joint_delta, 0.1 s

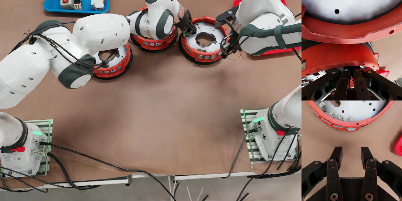R joints 36 -23 -9 -166 -8 143 6, 296 -363 123, 0 0 -100, 47 -88 0, 38. L joints -62 64 8 -63 -41 155 -107, 470 -240 50, 13 -55 -83, 96 -13 24, 0. Camera -249 8 1085, 34 -2 -94, -7 -100 0

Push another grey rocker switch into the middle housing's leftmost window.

R480538469536497494490501 L493484521484517444478499
